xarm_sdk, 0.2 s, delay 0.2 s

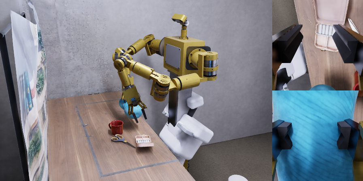R 392 30 143, 0 20 -98, 100 0 0, 41. L 429 368 205, -34 7 -94, 93 -14 -34, 45. Camera 936 1677 907, -32 -88 -34, -94 34 0
right.set_servo_cartesian([392.2, 30.4, 142.9, 179.9, -11.8, 89.7])
right.set_gripper_position(380)
left.set_servo_cartesian([428.7, 368.2, 205.1, -159.9, -1.0, 80.9])
left.set_gripper_position(419)

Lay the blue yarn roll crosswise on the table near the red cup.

right.set_servo_cartesian([393.9, 31.4, 128.7, 180.0, -11.9, 89.7])
right.set_gripper_position(1)
left.set_gripper_position(429)
